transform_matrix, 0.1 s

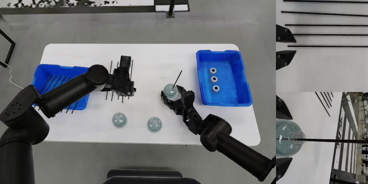R 524 -131 22, 84 35 -41, 38 -92 0, 80. L 487 86 42, 18 -1 -98, -6 -100 0, 17. Camera 151 -1 856, 39 4 -92, 3 -100 -3
right matrix: 0.382 0.384 0.840 0.524 0.156 -0.923 0.352 -0.131 0.911 -0.004 -0.413 0.022; gripper: 0.080
left matrix: 0.982 -0.059 0.178 0.487 -0.058 -0.998 -0.010 0.086 0.178 0.000 -0.984 0.042; gripper: 0.017

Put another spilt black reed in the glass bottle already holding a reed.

right gripper: 0.060
left matrix: 0.983 -0.057 0.175 0.484 -0.056 -0.998 -0.009 0.087 0.175 -0.001 -0.985 0.024
